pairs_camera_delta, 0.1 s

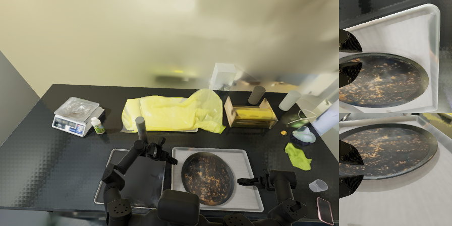R 514 505 1126, -73 27 62, 62 63 46, 17. L 43 382 1181, 69 52 50, 69 -27 -67, 17. Camera 1235, 2 -65 -76

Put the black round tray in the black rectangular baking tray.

R: position x=-1 y=+3 z=+2 rotation rx=-0.1 ry=+0.0 rz=+0.0 grip=-1 | L: position x=+2 y=+2 z=+1 rotation rx=-0.4 ry=+0.3 rz=+0.3 grip=-1
